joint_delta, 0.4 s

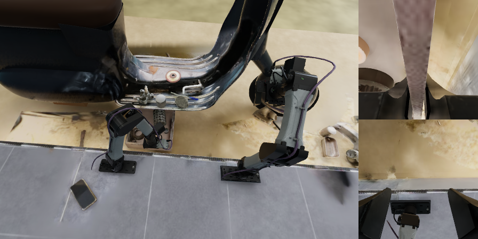R joints -12 85 109 -88 -5 -10, 267 -388 231, 45 -1 -89, -1 -100 1, 87. L joints -43 115 36 -13 -1 47, 170 220 -195, -2 3 -100, -100 1 2, 12. Camera -197 -7 866, 49 2 -87, 6 -100 1

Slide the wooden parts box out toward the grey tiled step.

L492501496496512478488
